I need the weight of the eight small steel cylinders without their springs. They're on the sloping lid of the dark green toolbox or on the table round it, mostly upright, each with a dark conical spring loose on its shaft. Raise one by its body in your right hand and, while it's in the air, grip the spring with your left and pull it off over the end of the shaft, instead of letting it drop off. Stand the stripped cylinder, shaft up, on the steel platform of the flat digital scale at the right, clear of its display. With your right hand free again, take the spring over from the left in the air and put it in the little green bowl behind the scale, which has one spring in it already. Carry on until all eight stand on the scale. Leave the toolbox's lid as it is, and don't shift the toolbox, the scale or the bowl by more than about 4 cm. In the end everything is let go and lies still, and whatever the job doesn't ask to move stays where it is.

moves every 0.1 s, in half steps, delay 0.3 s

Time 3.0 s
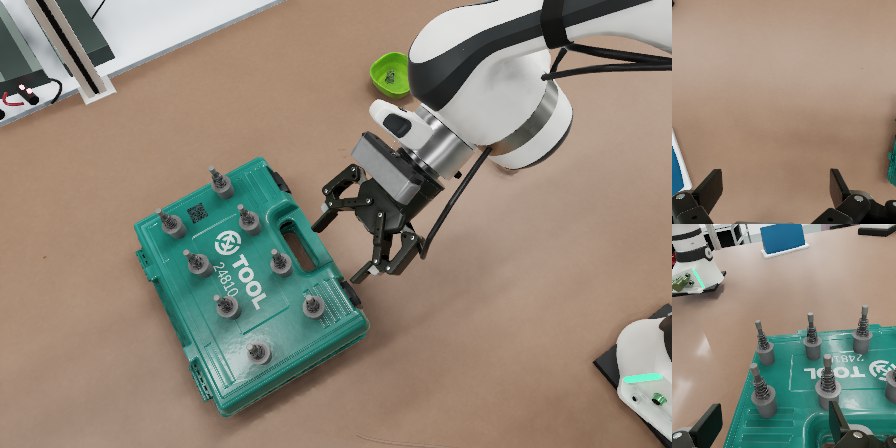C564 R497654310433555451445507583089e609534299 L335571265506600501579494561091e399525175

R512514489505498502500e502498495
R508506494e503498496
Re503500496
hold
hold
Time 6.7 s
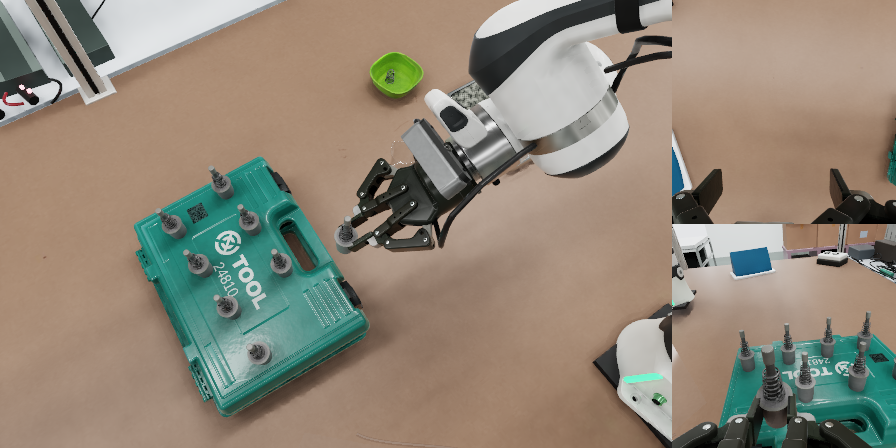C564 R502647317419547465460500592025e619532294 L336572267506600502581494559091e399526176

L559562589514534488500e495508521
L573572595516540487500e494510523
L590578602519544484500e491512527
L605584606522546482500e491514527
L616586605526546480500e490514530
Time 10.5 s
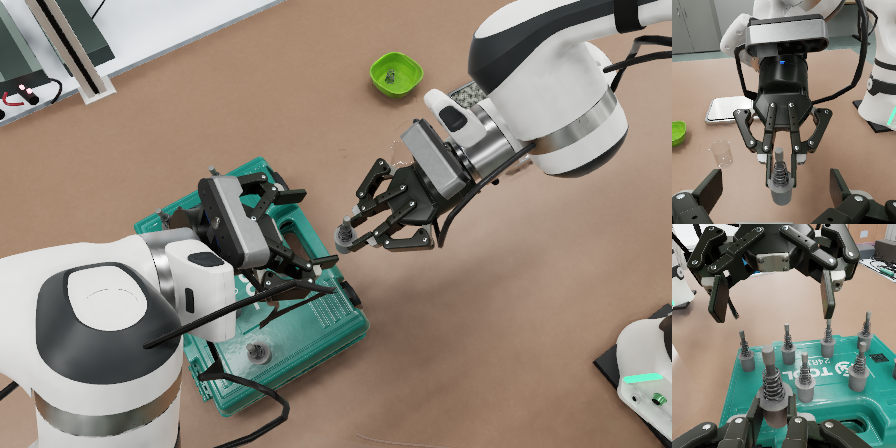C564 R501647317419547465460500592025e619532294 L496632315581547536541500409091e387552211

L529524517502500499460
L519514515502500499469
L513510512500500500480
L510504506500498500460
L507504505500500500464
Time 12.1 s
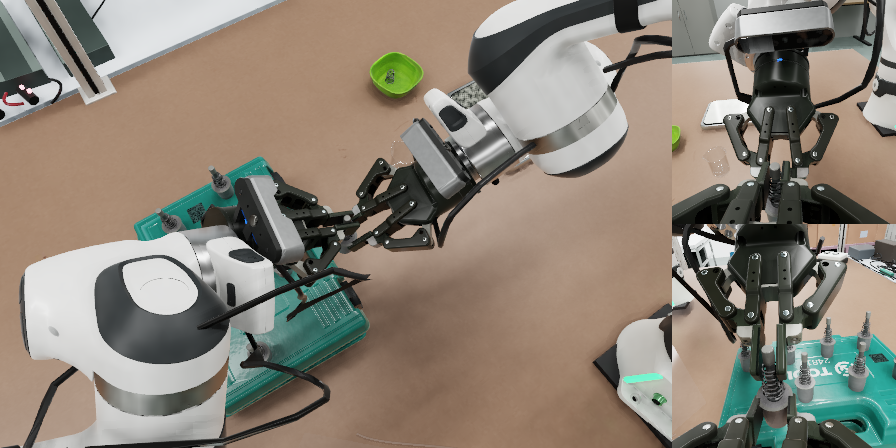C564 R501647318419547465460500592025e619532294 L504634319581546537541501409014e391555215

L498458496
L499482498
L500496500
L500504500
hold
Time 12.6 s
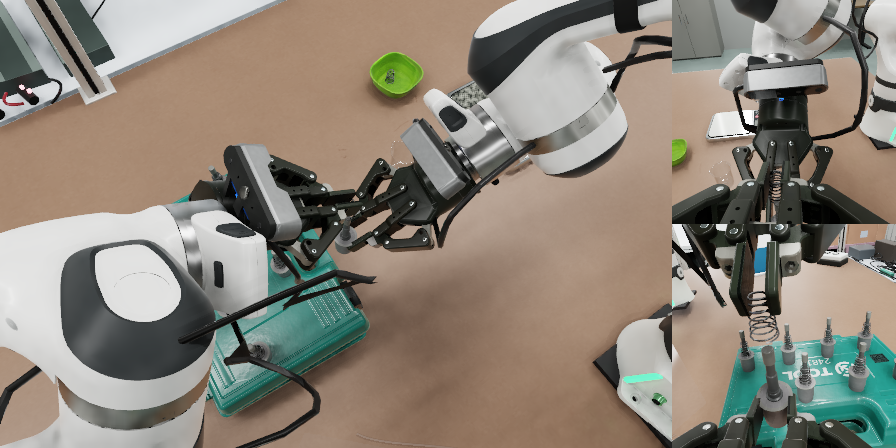C564 R501647317419547465460500592025e619532294 L504622318581546537541501409014e395546208

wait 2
R496498509e496500505
R488494538502498504490e482504518
R477492583503494505490e463510541
R476494629502492508490e446518566
R489504663503492510490e442528588
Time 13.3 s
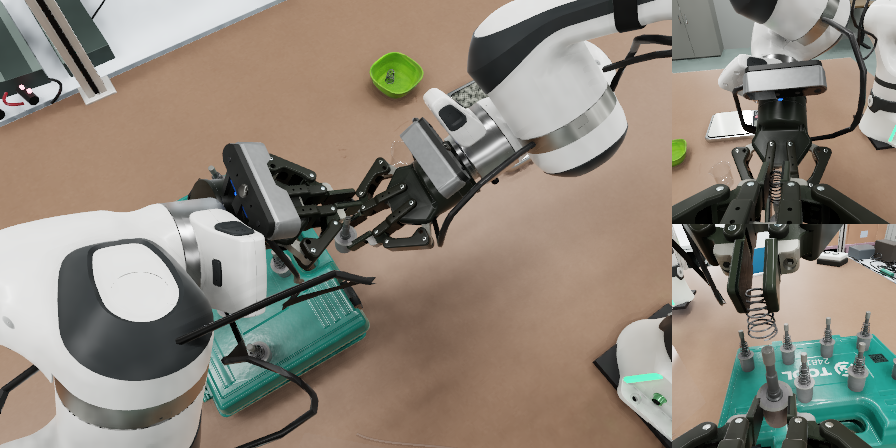C564 R501646320419547465460499591025e617533298 L504622318581546536541501409014e396545208

R516514685505490509490e452538603
R551528698505490504490e469550619
R587542702504488500490e486560626
R622558691503488496490e504570626
R656570674499490494490e521578621
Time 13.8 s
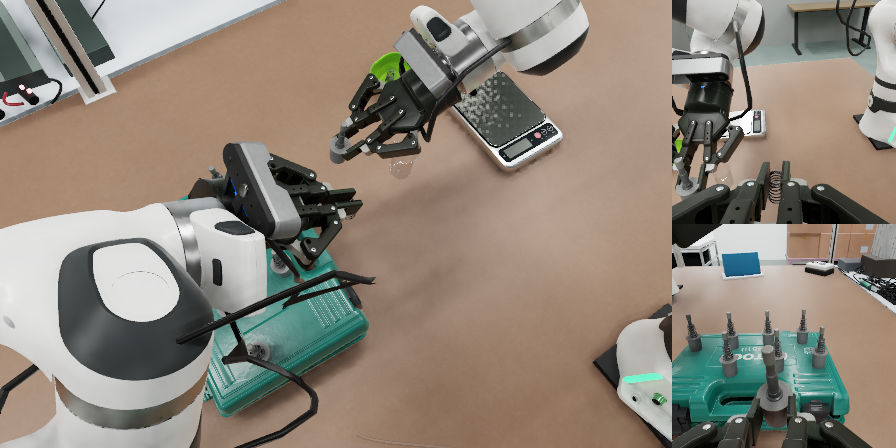C564 R504649364418543461454493588025e608541318 L504622318581546536541501409014e396545208

R675574645496490493490e537580609
R670568609496490493490e545574589
R652558578496492493490e546564569
R618544547496494493490e539548545
R567524522497496495490e522530525
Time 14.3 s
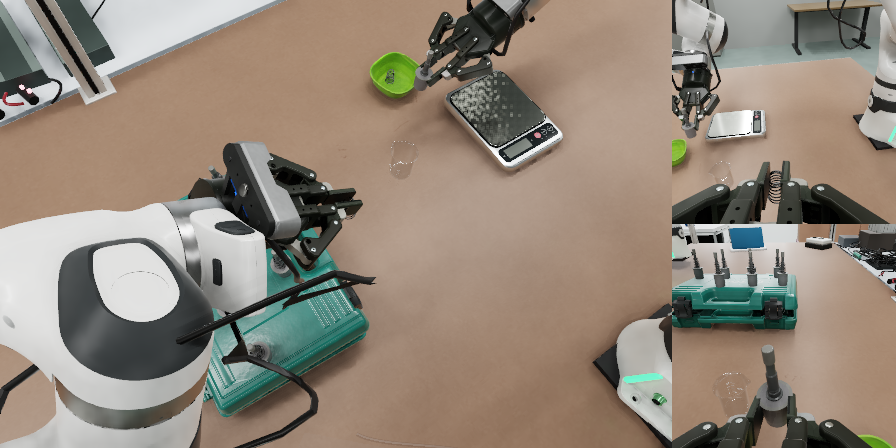C564 R546668407424547455447496585025e613558346 L504622318581546536541501409014e396545208

R517506507e505512509
R494498501
R496498500
hold
hold
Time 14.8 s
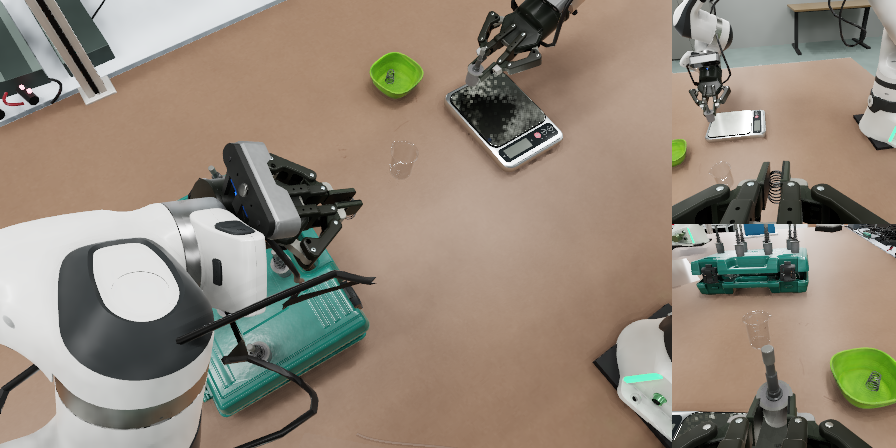C564 R562675413428549452444500583025e619567354 L504622318581546536541501409014e396545208

hold
hold
R498520501 L506506508
R498540501 L512510519500498500490
R498552501 L522518534500496500490
R497546504 L525522541500494500490
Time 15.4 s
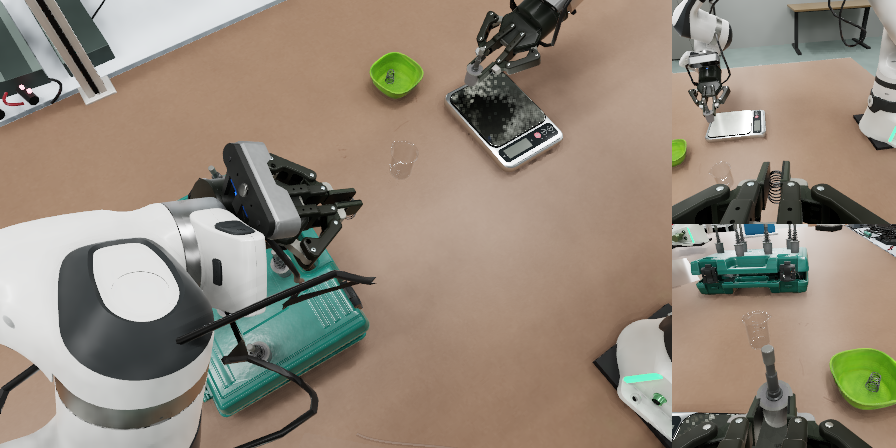C564 R563675413428549452444500583025e619567355 L504622318581546536541501409014e396546208

R498528505 L528524542500494500490
R497522504 L526520543500494500490
R498514501501500502514 L526520543
R499512503501500502510 L526522543500496500490
R499506503499500503510 L526524543500494500490
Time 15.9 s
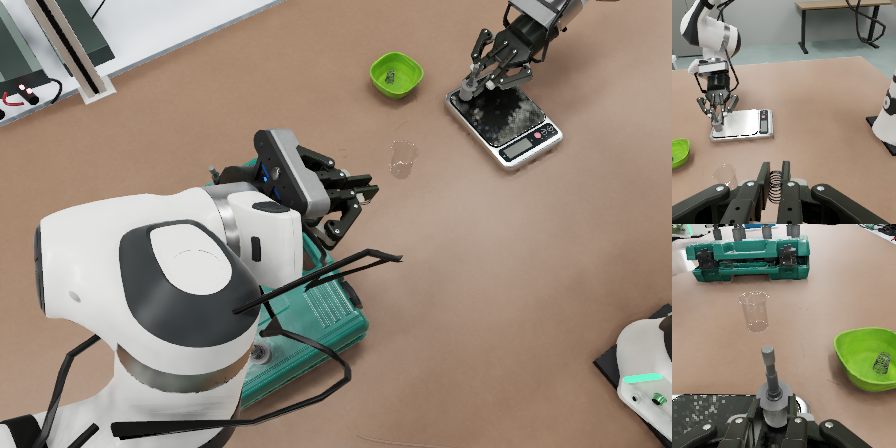C564 R563686413428549452444500583025e618572358 L510628328579546539544500410014e404552215

R499504503 L526524543500494500490
R499492503 L528522542500494500490
R502480504 L526522543
R505456504 L524524544500494500490
R509442504 L524526542
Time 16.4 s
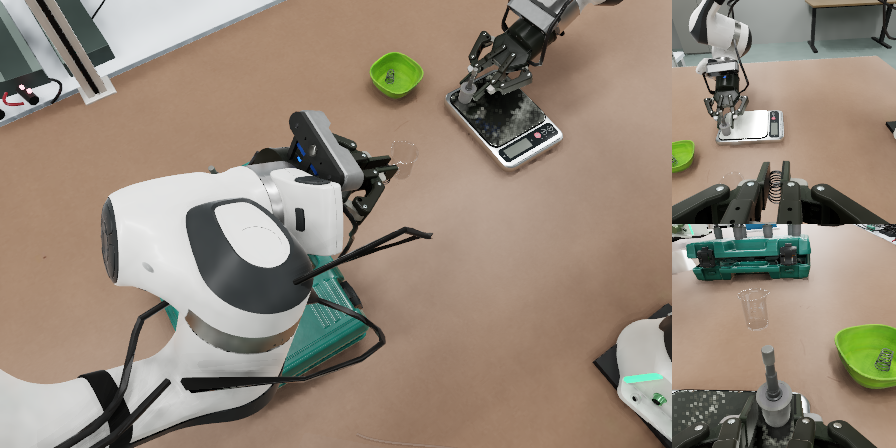C564 R563686413427548451444499583035e619573358 L517633338578547542548500412014e414560221

R510434502 L523522536500496500490
R509434500 L519518533500496500490
R507438496 L517516529
R495446478 L521520532500496500490
R483456457498502501500 L521522537500494500490
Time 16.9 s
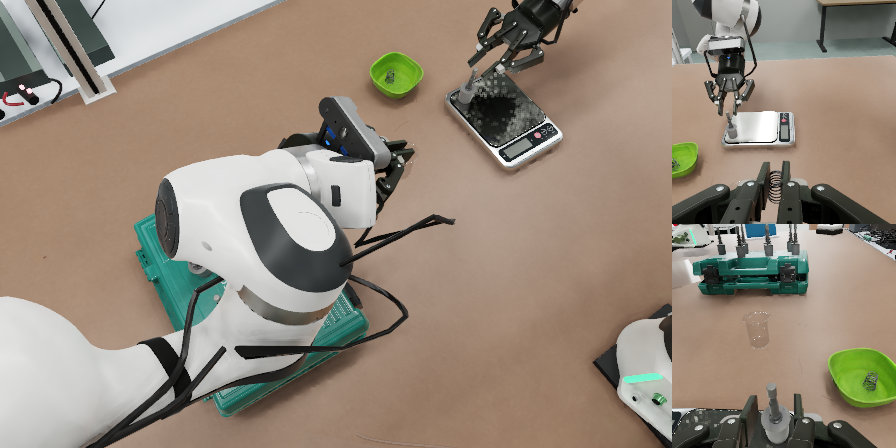C564 R564671415427548451444499583035e620566354 L523638347576547545551500414014e424568225

R481476463 L516516528
R478488466 L517516525
R476492456 L515520530498496501490
R467488445498500501500 L516522532
R467486445 L520518526
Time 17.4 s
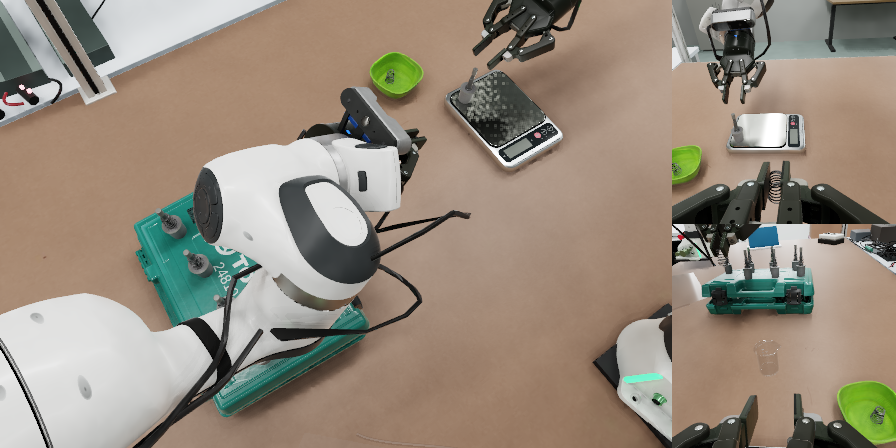C564 R561660408427547451444499583035e620557346 L528642354575547548554501416014e433575226

R470488450 L509510518
R470490446 L501510515500498500490
R467486445501502502500 L501510506
R468488447 L501506502
R471490447 L498504501
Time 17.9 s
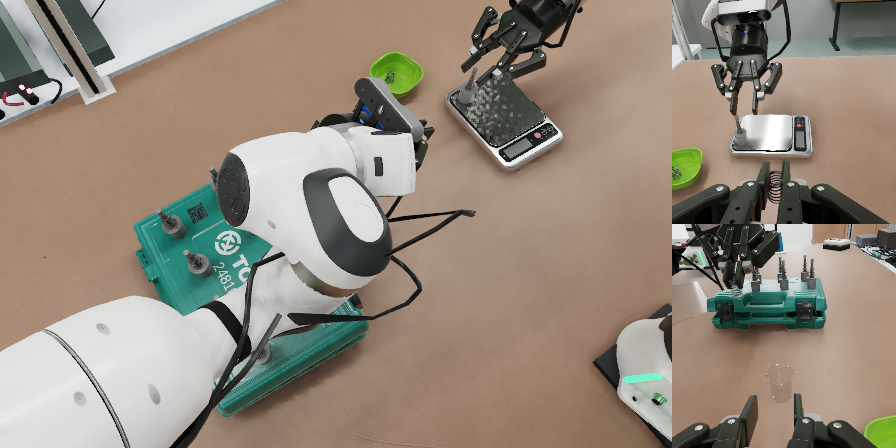C564 R554657394427546450444500583035e619550338 L531645360573547549555500417014e440582226

R469488448498502501500 L496504502
R468486447 L497506499
R469488448 L497506499
R483494471 L498504501
R485494474
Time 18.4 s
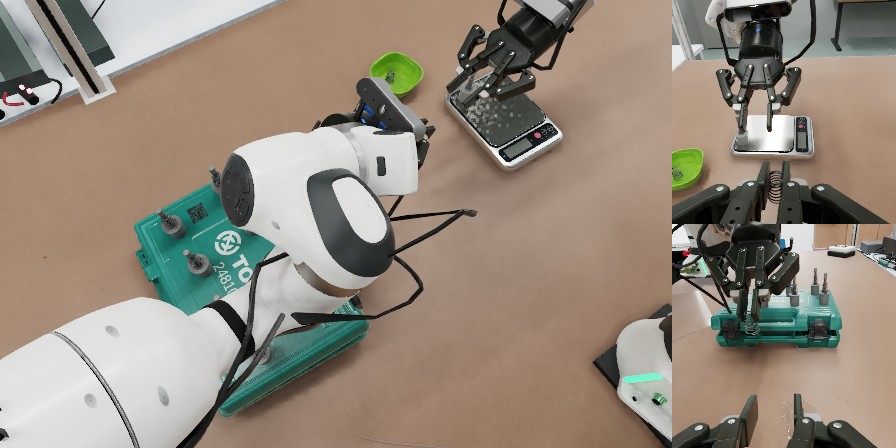C564 R545652380426545450444500583035e618543329 L532645360573547549556501417014e441584226

R485494474499502503500
R479494463
R488498481
R492498488
R492496488
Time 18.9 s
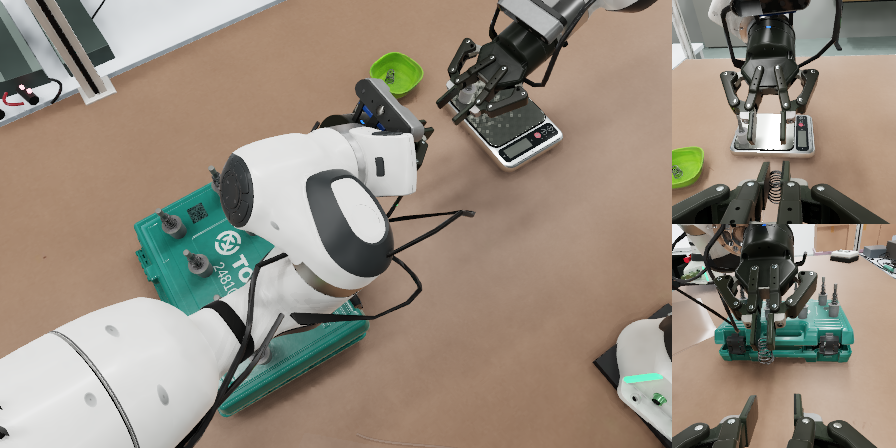C564 R539650369425544450444500583035e618539322 L531646360573547549556500417014e441584226

R489496483
R490498485
R492500488
R495498489
R492498488
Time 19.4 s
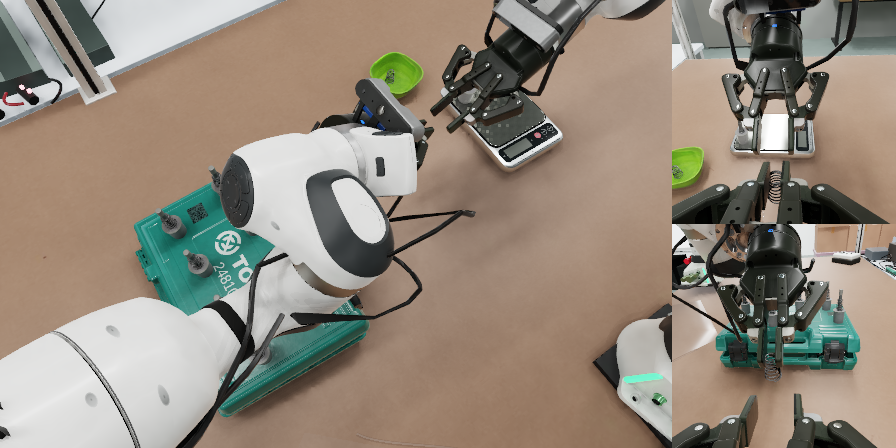C564 R537649366425544450444500583035e618538319 L531646360573547549556500417014e441584226

R493498490
R495502496
hold
hold
hold
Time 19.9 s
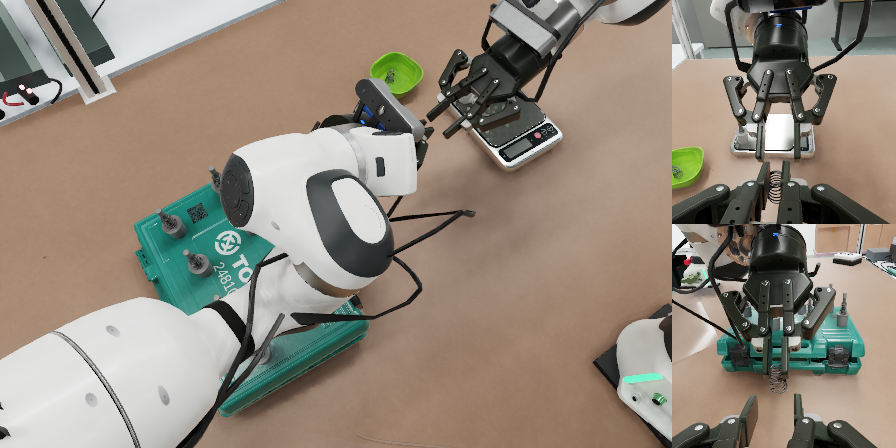C564 R536648363425544450444500583035e618537317 L531646360573547549556500417014e441584226

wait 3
R489508492498500501500
R477514485
R469520480
R471518483
R480512488
R487510493
R491506496501500502465
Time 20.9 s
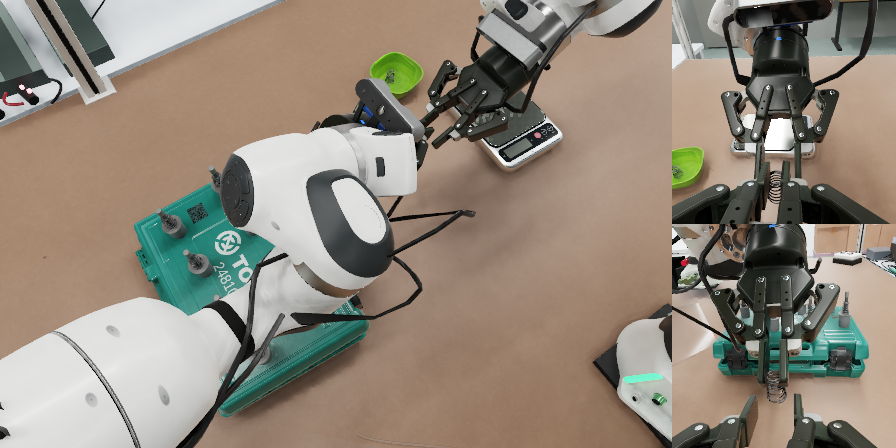C564 R530651359425543450445500583035e616538317 L531646360573547549556500417014e441584226

R492504497501498502465
R495504498500498500468
R497502499500500500478
R499502498500500500482 L502500499500500500523
R499502498500500500482 L502498499500500500523
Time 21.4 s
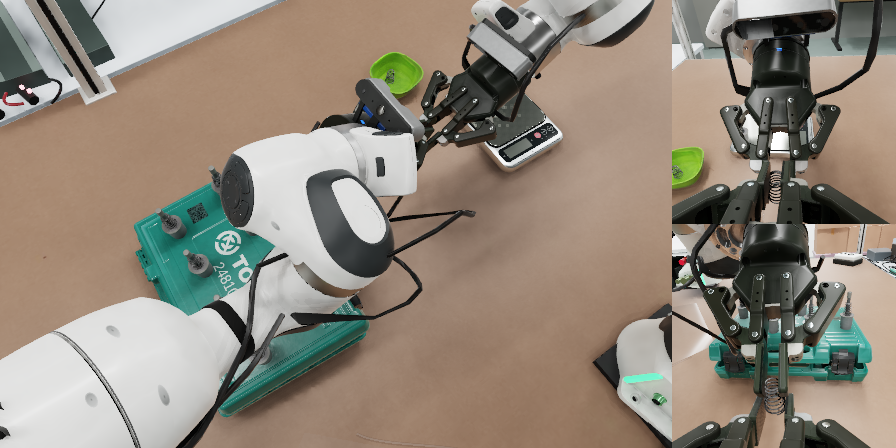C564 R528652358425543450444500583020e615538318 L531646360573547549556500417014e441584226

R506504504500500500482 L500498500500500500522
R512508510 L497502499500500500513
R519516524504502494490
R524522535506504490490
R518524549510508484490 L486498487
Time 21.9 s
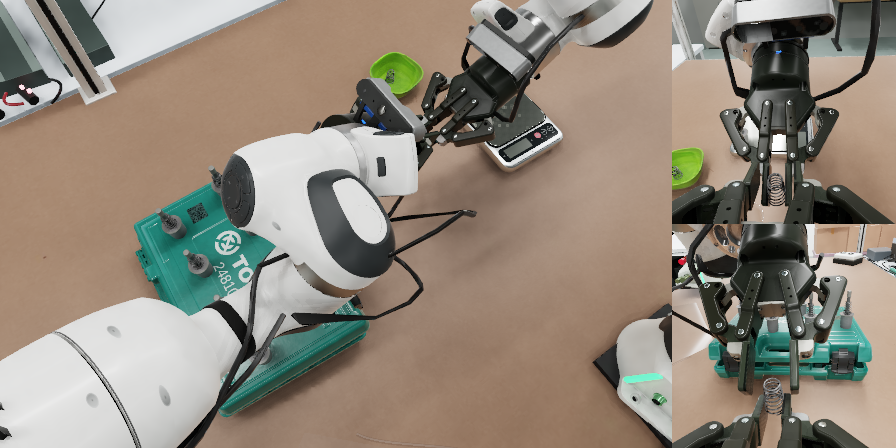C564 R529653359425543450445500583017e615538318 L532645360573547549556500417035e441584226

R514526558511510478490 L471496474
R505526563514510475490 L453496461
R500522561512510476490 L448494455
R500524561511510474490 L447498453500500500500
R503524563510510475490 L449498452
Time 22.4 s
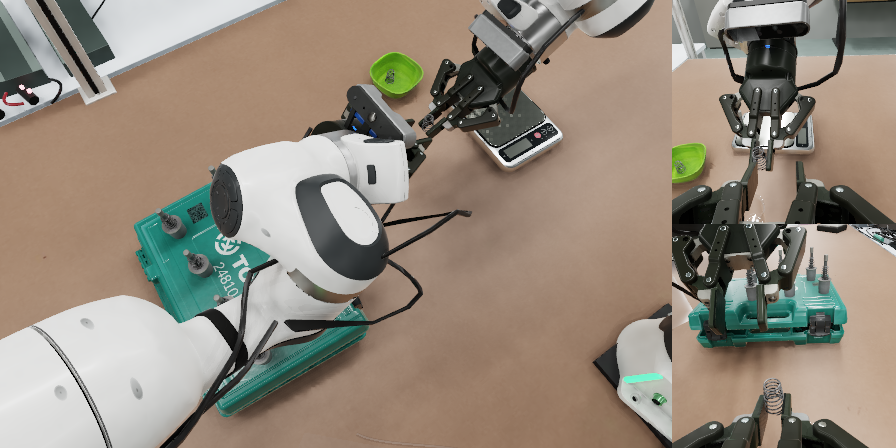C564 R534659372429559462452499588017e615539320 L526645356573547550556501417036e434579227

R501524564510510475490 L449496452499498498500
R503524563510510475490 L447496453
R503524563511510474490 L447496453
R501524564510510475490 L450498454
R503524563509512473490 L450496454
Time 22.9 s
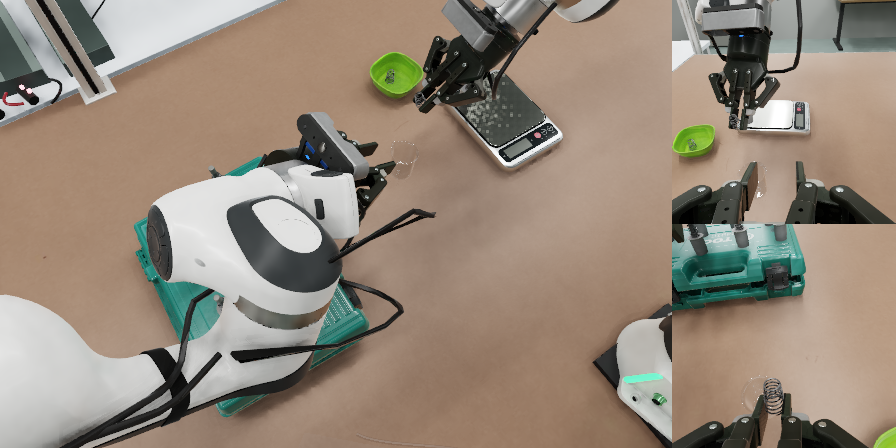C564 R534665389442577475461500592017e611541322 L512644345572547551557500418036e414570227

R504524565509512473490 L450496454
R501524564509510473490 L450496454
R501524564506510472490 L450496454500498500500
R504524565506512472490 L450496454
R504522565506512472490 L451496453
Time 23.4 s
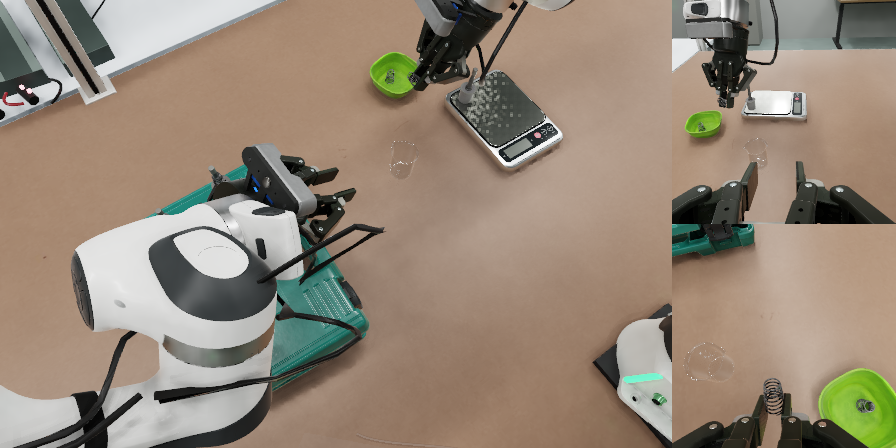C564 R534671405459591488471499596017e605546328 L499643333572547551557500418036e394570224

R504528561505510470490 L450496456
R504534561503510471490 L449494457
R503544546503508479490 L450494454
R504546529503506483490 L450496454
R505538513502504490514 L458496461
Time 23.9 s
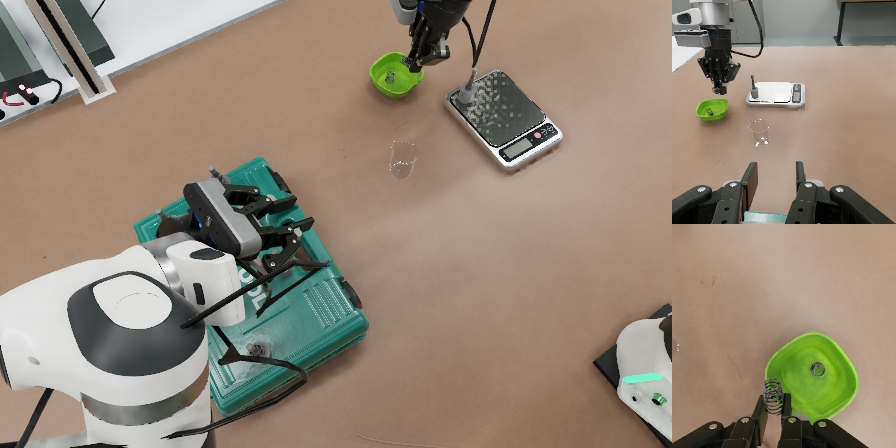C564 R535679422482598496482500598017e596554334 L485641322572547551558500419036e376572219

R501526506501500497509 L466496468
R504510503500500500509 L478496480500498500500
R504502503 L486498485
R498482501 L495500491e495494491
R500464500 Le499488494
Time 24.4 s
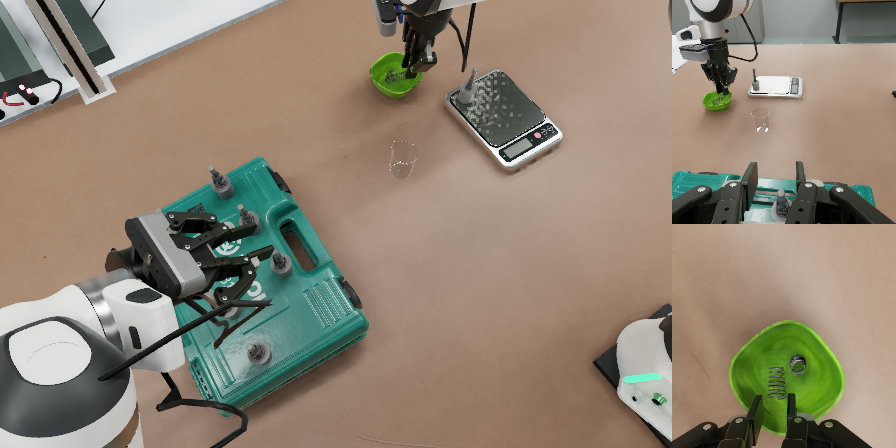C564 R536687425489599498485501599026e591561338 L475640313572547552559500419036e365572212

R499454494498496505525
R500462491497494508525
R499476489498496510522
R500480491497496508513
R498482492499496507500
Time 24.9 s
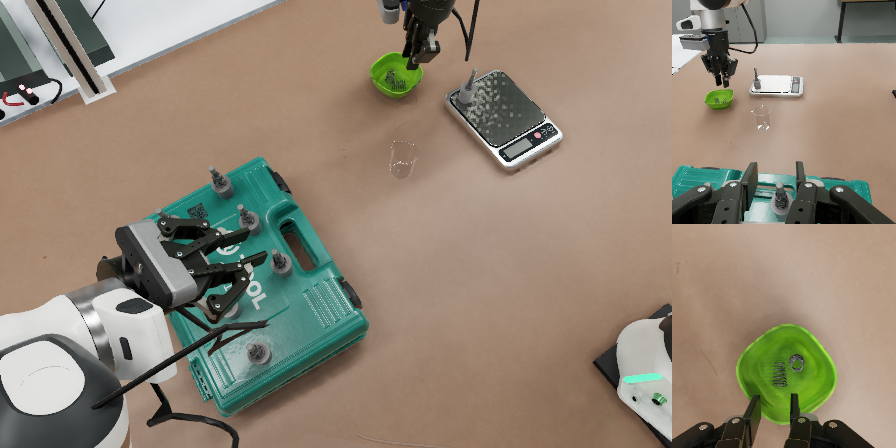C564 R535679425486599497483500598039e593558337 L474640312571547552559500419036e364571210

R499486494498496505500
R499488494498498505500
R497486495498498505500
R500486496498496505500
R500488496
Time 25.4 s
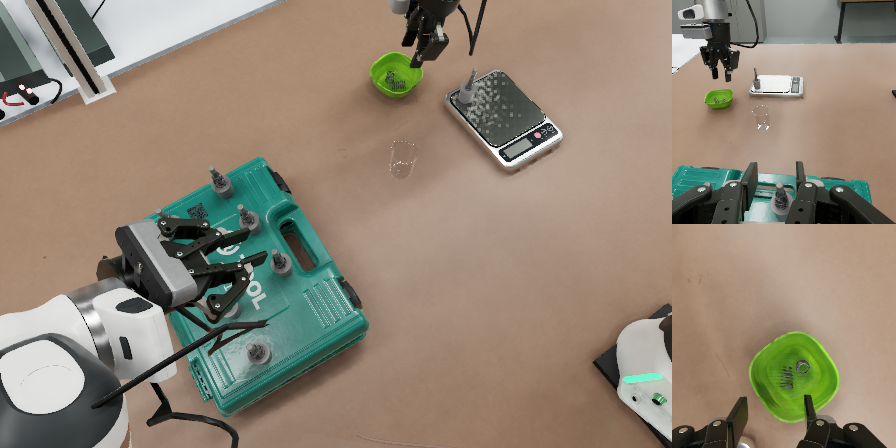C564 R534675423480598496480500598052e596555335 L474640312571547552559500419036e364571210

R503496496
hold
hold
hold
hold
